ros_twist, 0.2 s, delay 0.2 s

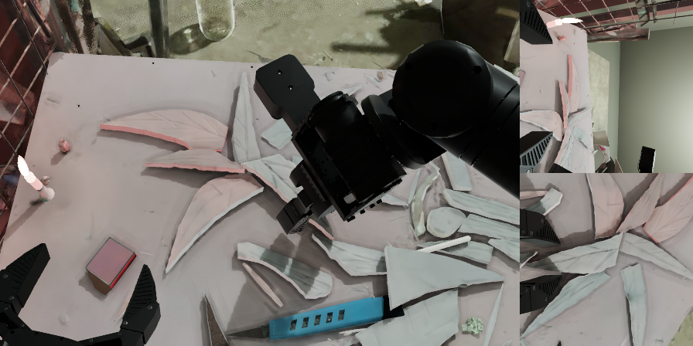R 467 3 26, 12 11 -99, 60 -80 -1, 43. L 370 233 114, 95 -14 -29, -14 -99 1, 108. Camera 156 46 777, 43 3 -90, 7 -100 0

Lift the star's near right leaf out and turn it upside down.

right_twist: {linear: {x: 0.006, y: 0.003, z: -0.022}, angular: {x: 0.01, y: 0.01, z: 0.00}}
right_gripper: {position: 0.037}
left_twist: {linear: {x: 0.000, y: -0.004, z: -0.001}, angular: {x: 0.01, y: 0.00, z: -0.01}}
left_gripper: {position: 0.108}
